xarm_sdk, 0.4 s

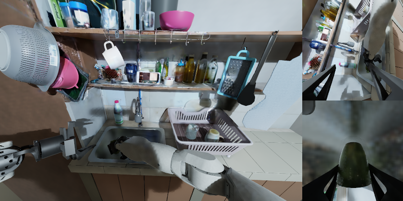R 698 318 89, 50 47 -72, -67 74 2, 71. L 470 303 421, 72 -64 -27, -47 -17 -87, 89. Base. Camera 145 59 742, 90 0 -44, 1 -100 1
right.set_servo_cartesian([698.1, 318.3, 89.0, 178.5, 43.6, -139.2])
right.set_gripper_position(670)
left.set_servo_cartesian([470.0, 302.9, 421.5, -107.3, -24.8, -124.1])
left.set_gripper_position(839)
base.move(0.0, 0.0, 0.0)

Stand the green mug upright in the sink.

right.set_servo_cartesian([699.6, 318.6, 73.3, 178.7, 43.5, -139.1])
right.set_gripper_position(281)
left.set_servo_cartesian([470.0, 302.8, 421.4, -107.3, -24.9, -124.2])
left.set_gripper_position(846)
